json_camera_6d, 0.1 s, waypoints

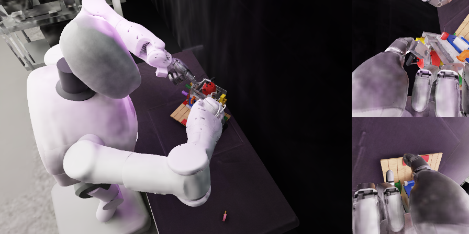R 128 67 1042, -32 61 72, -93 -4 -38, 34, tips -52 -73 197, -49 -116 197, -27 -77 96, -7 -80 91, 11 -88 81. L 82 -151 1046, 63 77 -15, 14 8 99, 29, tips -49 76 193, -48 115 194, -27 77 97, -6 80 92, 12 87 83. Camera 1063, -1 -56 -83
{"right": {"position": [0.128, 0.067, 1.042], "rotation": [0.202, 0.788, -0.582, -0.926, -0.041, -0.376], "gripper": 0.034, "thumb": [-0.052, -0.073, 0.197], "index": [-0.049, -0.116, 0.197], "middle": [-0.027, -0.077, 0.096], "ring": [-0.007, -0.080, 0.091], "little": [0.011, -0.088, 0.081]}, "left": {"position": [0.082, -0.151, 1.046], "rotation": [-0.768, 0.638, 0.054, 0.136, 0.080, 0.987], "gripper": 0.029, "thumb": [-0.049, 0.076, 0.193], "index": [-0.048, 0.115, 0.194], "middle": [-0.027, 0.077, 0.097], "ring": [-0.006, 0.080, 0.092], "little": [0.012, 0.087, 0.083]}}

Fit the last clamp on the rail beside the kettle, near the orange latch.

{"right": {"position": [0.122, 0.080, 1.053], "rotation": [0.226, 0.754, -0.617, -0.927, -0.029, -0.374], "gripper": 0.033, "thumb": [-0.052, -0.073, 0.197], "index": [-0.049, -0.116, 0.197], "middle": [-0.027, -0.077, 0.097], "ring": [-0.007, -0.080, 0.091], "little": [0.011, -0.088, 0.081]}, "left": {"position": [0.079, -0.080, 1.029], "rotation": [-0.869, 0.494, -0.028, 0.022, 0.096, 0.995], "gripper": 0.016, "thumb": [-0.049, 0.076, 0.193], "index": [-0.048, 0.115, 0.194], "middle": [-0.027, 0.077, 0.097], "ring": [-0.006, 0.080, 0.092], "little": [0.012, 0.087, 0.083]}}
